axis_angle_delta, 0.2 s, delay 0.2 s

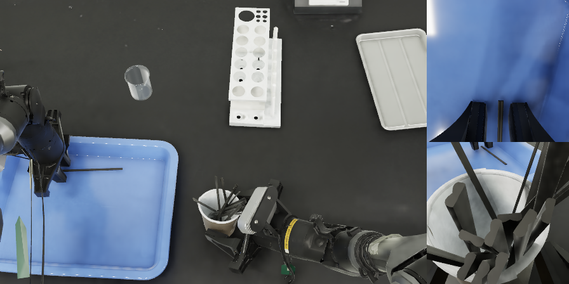R 311 22 44, 37 83 -41, 91 -41 -2, 55. L 410 324 15, 1 -1 -100, 100 4 1, 16. Camera 5 -3 862, 48 5 -87, 4 -100 -4

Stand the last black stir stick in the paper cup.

right position: 0.0 0.0 0.0; gripper: 5.4
left position: 0.1 0.0 -0.6; rotation: -0.01 0.33 -0.94 0.5; gripper: 0.7
